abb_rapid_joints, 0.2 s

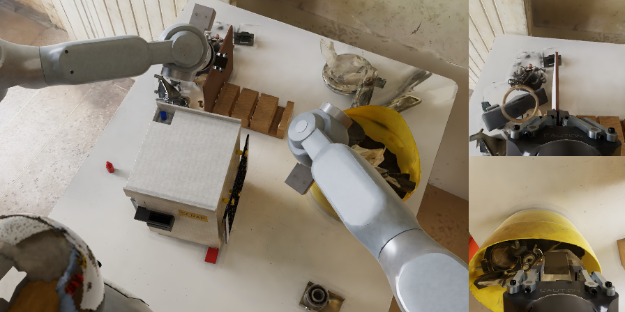R joints -115 -55 78 99 -10 14 -56, 580 -188 164, 41 -9 -91, 22 98 0, 42. L joints -40 -56 72 -82 -145 23 -63, 695 169 165, 56 8 -83, 15 -99 0, 5. Camera 43 -229 1156, 40 22 -89, 47 -88 0
T_ROB_R: MoveAbsJ [-115.2,-54.7,78.1,98.6,-10.4,14.2,-56.2], vmax, fine, tool0;
T_ROB_R: g_MoveTo 41.8;
T_ROB_L: MoveAbsJ [-39.6,-55.8,72.1,-82.1,-145.1,22.6,-63.4], vmax, fine, tool0;
T_ROB_L: g_MoveTo 5.0;

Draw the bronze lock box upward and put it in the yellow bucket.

T_ROB_R: MoveAbsJ [-116.3,-54.8,77.6,98.8,-11.2,13.4,-55.7], vmax, fine, tool0;
T_ROB_R: g_MoveTo 0.0;
T_ROB_L: MoveAbsJ [-40.2,-55.9,73.0,-82.1,-145.6,22.3,-62.9], vmax, fine, tool0;
T_ROB_L: g_MoveTo 0.0;
